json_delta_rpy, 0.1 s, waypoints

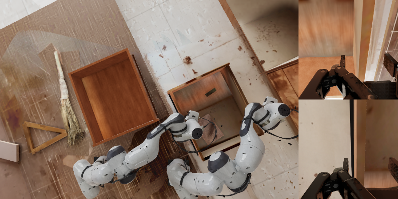R 460 -846 127, -1 0 -100, -42 91 0, 66. L 426 -339 118, 30 15 -94, -44 90 0, 66. Camera 440 -208 1500, 7 9 -99, 1 -100 -9

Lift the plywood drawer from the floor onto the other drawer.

{"right": {"position": {"x": -0.3, "y": -6.9, "z": -6.6}, "rotation": {"roll": 0.0, "pitch": 0.2, "yaw": 0.2}}, "left": {"position": {"x": -0.2, "y": 0.5, "z": -0.2}, "rotation": {"roll": 0.2, "pitch": -0.2, "yaw": 0.0}, "grip": 0.75}}
